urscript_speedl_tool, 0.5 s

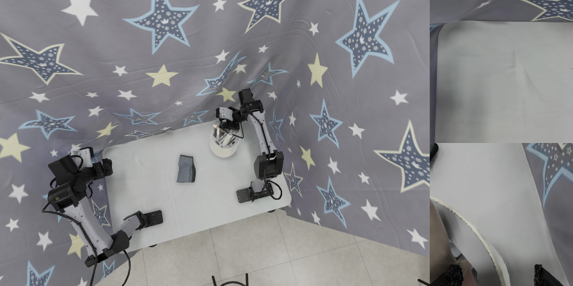R 36 969 348, -68 73 -3, -1 3 100, 43. L -486 849 119, -11 87 49, 97 -1 24, 94. Camera 1163, 0 97 24, 100 0 0

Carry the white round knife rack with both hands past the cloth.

speedl(in_tool([0.001, -0.002, -0.003, 0.19, 0.09, -0.10]), a=5) # right
rq_move(139) # right
speedl(in_tool([-0.007, 0.135, 0.020, -0.16, 0.09, 0.10]), a=5) # left
rq_move(169) # left
